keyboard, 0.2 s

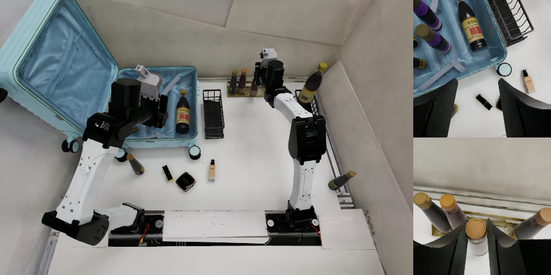R 233 766 796, -15 25 96, 99 0 16, 23. L -166 608 448, 30 57 76, 93 0 -36, 55. Camera 953, -1 87 50, 100 1 0

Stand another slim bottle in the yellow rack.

R> s1 x23
